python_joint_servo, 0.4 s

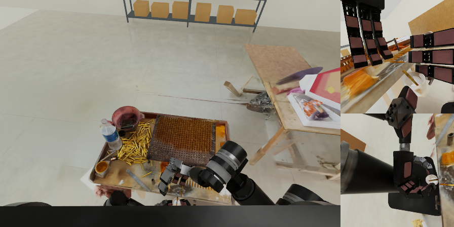R joints 125 -100 -134 -92 5 100 65, 288 5 157, 10 90 -43, -13 -42 -90, 117, tips -37 84 168, 68 210 227, 70 237 201, 67 255 167. L joints 75 101 100 30 -58 -75 40, 282 -40 -28, 28 -25 -93, 4 97 -25, 33, tips -21 -98 159, -27 -145 160, -40 -148 123, -38 -167 96. Torso joints 12. Base. Camera 110 2 893, 64 -1 -77, 0 -100 1
right.servo_j([2.182, -1.745, -2.346, -1.614, 0.082, 1.739, 1.127])
right.gripper.move(0.117)
right.move_thumb(-0.037, 0.084, 0.168)
right.move_index(0.068, 0.210, 0.227)
right.move_middle(0.070, 0.237, 0.201)
right.move_ring(0.067, 0.255, 0.167)
left.servo_j([1.315, 1.769, 1.737, 0.521, -1.018, -1.302, 0.694])
left.gripper.move(0.033)
left.move_thumb(-0.021, -0.098, 0.159)
left.move_index(-0.027, -0.145, 0.160)
left.move_middle(-0.040, -0.148, 0.123)
left.move_ring(-0.038, -0.167, 0.096)
torso.move(0.012)
base.move(0.000, 0.000, 0.000)

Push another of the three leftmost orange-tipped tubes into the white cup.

right.servo_j([2.170, -1.734, -2.353, -1.611, 0.083, 1.718, 1.132])
right.move_middle(0.070, 0.238, 0.201)
left.servo_j([1.307, 1.784, 1.733, 0.487, -1.026, -1.284, 0.704])
left.gripper.move(0.031)
left.move_thumb(-0.020, -0.098, 0.159)
left.move_middle(-0.040, -0.148, 0.122)
left.move_ring(-0.038, -0.166, 0.096)
